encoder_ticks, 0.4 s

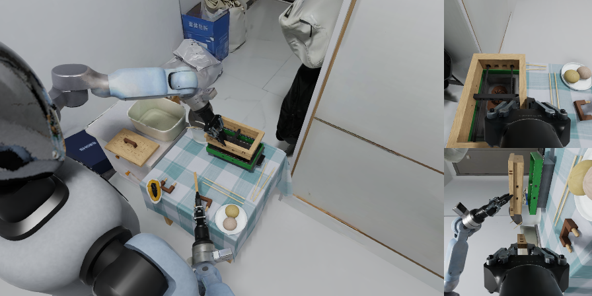R joints -66 35 -31 107 123 17 -37, 341 -57 117, 77 64 0, 0 0 -100, 20. L joints -20 -63 61 -66 -41 29 53, 583 -31 152, 2 -56 -83, -100 -6 1, 16. Camera -26 -387 1001, 53 33 -78, 52 -86 0
1298,2441,1695,3267,3450,2241,1630,20,1819,1328,2742,1294,1579,2373,2655,16

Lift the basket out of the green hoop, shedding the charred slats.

1298,2441,1695,3267,3450,2241,1630,0,1767,1409,2722,1176,1562,2433,2668,0
